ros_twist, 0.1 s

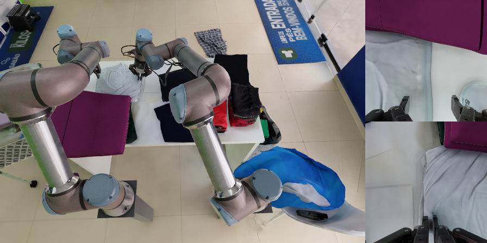R 671 243 70, 2 26 -97, 7 96 26, 9. L 676 522 84, 0 0 -100, -2 100 0, 67. Camera -162 -3 1011, 49 0 -87, -3 -100 -1

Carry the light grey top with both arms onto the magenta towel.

right_twist: {linear: {x: 0.000, y: 0.000, z: 0.000}, angular: {x: 0.00, y: -0.02, z: -0.01}}
right_gripper: {position: 0.000}
left_twist: {linear: {x: 0.002, y: -0.002, z: -0.007}, angular: {x: 0.00, y: 0.00, z: 0.00}}
left_gripper: {position: 0.028}
